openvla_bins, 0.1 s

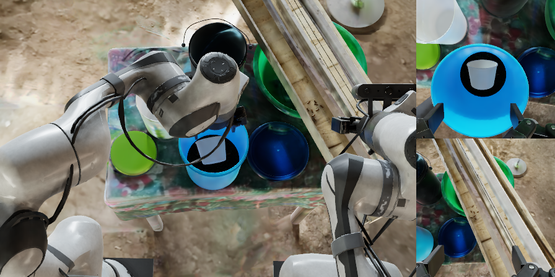R 338 -39 1156, -1 -16 99, 100 1 1, 88. L 15 -16 1276, -1 33 95, 98 -19 7, 88. Camera 1471, 0 -33 -94

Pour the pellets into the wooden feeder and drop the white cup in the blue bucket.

done
